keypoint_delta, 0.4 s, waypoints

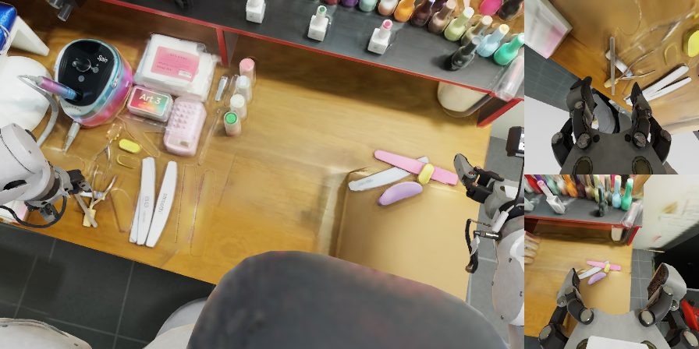R 363 670 189, 15 56 81, 99 -3 -16, 121. L -370 864 172, 0 100 0, 82 0 58, 63. Camera 931, 0 97 24, 100 0 0

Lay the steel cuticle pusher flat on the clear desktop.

L498540504466500476535501525
